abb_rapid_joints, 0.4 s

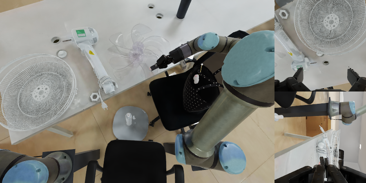R joints 75 -63 105 -75 -37 -62, 479 -150 112, -28 90 -32, -11 30 95, 3. L joints 72 -126 111 -105 -81 -15, 381 446 424, 50 1 -86, -1 100 0, 88. Camera 92 2 767, 35 -7 -93, -9 -100 4
T_ROB_R: MoveAbsJ [75.4,-63.1,104.7,-75.2,-36.9,-62.2], vmax, fine, tool0;
T_ROB_R: g_MoveTo 3.3;
T_ROB_L: MoveAbsJ [72.4,-126.3,111.3,-104.5,-81.4,-15.3], vmax, fine, tool0;
T_ROB_L: g_MoveTo 87.6;

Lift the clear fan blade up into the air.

T_ROB_R: MoveAbsJ [75.2,-63.2,103.7,-72.1,-36.6,-64.0], vmax, fine, tool0;
T_ROB_R: g_MoveTo 0.2;
